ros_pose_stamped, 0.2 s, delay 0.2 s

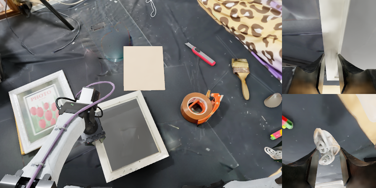R 138 -509 60, -2 5 -100, -98 18 3, 40. L 199 191 74, -1 4 -100, 36 -93 -4, 24. Camera 64 22 827, 40 -1 -91, -2 -100 0
right_pose: {position: {x: 0.1379, y: -0.5089, z: 0.0600}, orientation: {x: -0.639, y: 0.769, z: 0.026, w: 0.009}}
right_gripper: {position: 0.0404}
left_pose: {position: {x: 0.1989, y: 0.1909, z: 0.0745}, orientation: {x: -0.983, y: -0.181, z: 0.000, w: 0.020}}
left_gripper: {position: 0.0236}

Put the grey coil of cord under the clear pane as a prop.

right_pose: {position: {x: 0.1393, y: -0.5112, z: 0.0743}, orientation: {x: -0.639, y: 0.769, z: 0.007, w: 0.005}}
right_gripper: {position: 0.0000}
left_pose: {position: {x: 0.1980, y: 0.1863, z: 0.0776}, orientation: {x: -0.983, y: -0.181, z: 0.003, w: 0.007}}
left_gripper: {position: 0.0088}
